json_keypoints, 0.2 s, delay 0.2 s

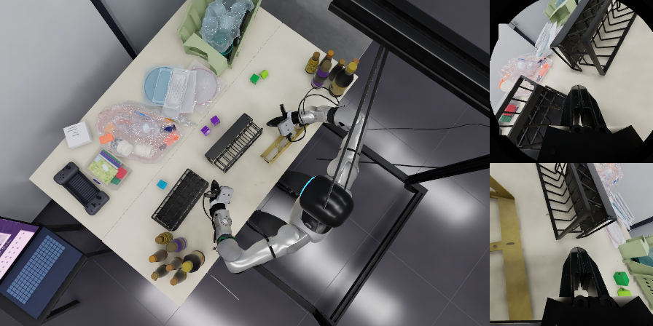R 318 -176 50, 64 60 -48, 75 -33 58, 0. L 342 141 52, 71 -57 -41, -69 -47 -55, 0. Camera 157 174 1410, 10 -12 -99, -78 -62 0
{"right": {"points": [241.8, -247.7, 108.5, 311.0, -172.7, 44.6, 325.9, -179.2, 56.2]}, "left": {"points": [256.2, 209.8, 101.1, 334.8, 136.4, 46.9, 348.6, 145.8, 57.9]}}

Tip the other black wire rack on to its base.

{"right": {"points": [244.0, -249.9, 96.8, 320.2, -171.9, 45.7, 333.8, -179.5, 58.3]}, "left": {"points": [256.3, 200.8, 82.1, 339.9, 123.1, 43.8, 352.5, 133.6, 55.2]}}
